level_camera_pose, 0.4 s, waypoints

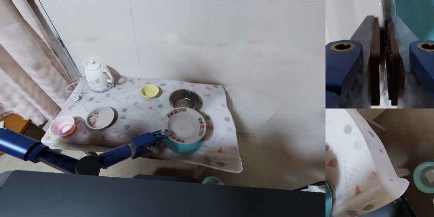R 521 276 195, -2 83 56, 74 39 -54, 75. L 21 561 300, 74 41 54, -33 91 -24, 3. Base. Head 4 51. Camera 671, 0 78 63, 100 0 0
R630569299498583556574539446075 L505640325574541554467591476003 B500500500 E500500

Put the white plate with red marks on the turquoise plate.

L506642326574541554466591477000
